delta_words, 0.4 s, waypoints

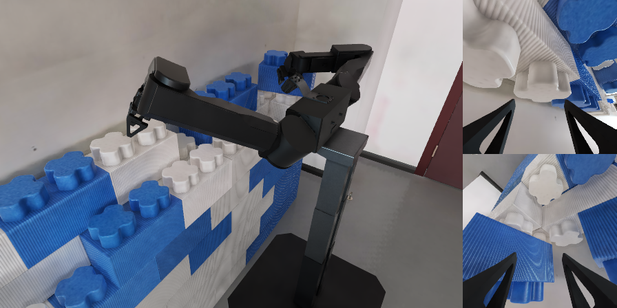R 276 561 1470, -13 86 50, -95 2 -30, 67. L -331 495 875, -53 84 -8, 16 1 -99, 72. Camera 1640, 0 56 83, 100 0 0

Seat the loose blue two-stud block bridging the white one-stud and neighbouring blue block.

R right 13 up 93 away 22 tipaway 1 ccw 3 tipleft 1 open 2 L right 0 open 1
